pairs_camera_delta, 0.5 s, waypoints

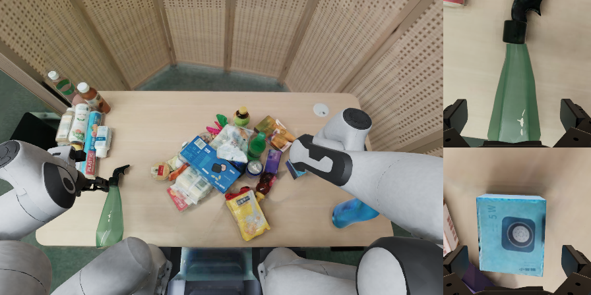R 331 47 838, 0 36 93, 50 81 -31, 85. L -428 146 727, 1 40 92, 99 -14 6, 85. Camera 902, 0 -36 -93

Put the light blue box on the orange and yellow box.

R: position x=-3 y=-2 z=+3 rotation rx=+0.1 ry=-0.2 rz=+0.7 grip=-1
